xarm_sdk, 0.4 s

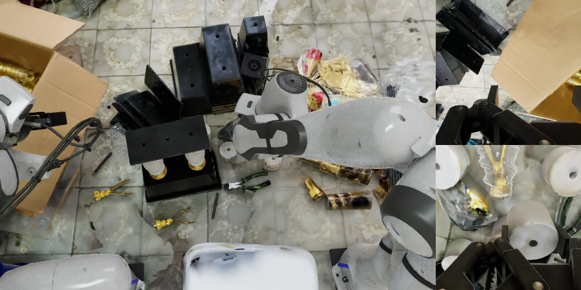R 363 -65 91, -4 21 -98, -95 -30 -2, 56. L 344 411 396, 48 -1 -88, 0 100 -2, 88. Camera -31 41 1134, 36 -1 -93, -7 -100 -2
right.set_servo_cartesian([362.6, -65.2, 90.9, -178.7, 12.1, -72.0])
right.set_gripper_position(534)
left.set_servo_cartesian([344.3, 410.9, 395.8, -178.8, 28.6, -179.2])
left.set_gripper_position(846)

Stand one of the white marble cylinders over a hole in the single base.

right.set_servo_cartesian([405.4, -47.9, 227.5, -180.4, 14.9, -76.9])
right.set_gripper_position(153)
